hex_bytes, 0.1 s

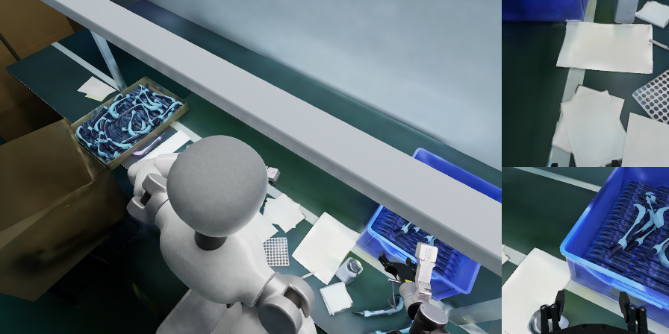R 460 913 260, 19 59 78, 97 0 -24, 69. L 71 1045 576, 57 81 -16, -46 16 -87, 69. Camera 1165, 0 83 56, 100 0 0

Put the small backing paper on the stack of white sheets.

8008008008008008000007BA98A82A722794896000
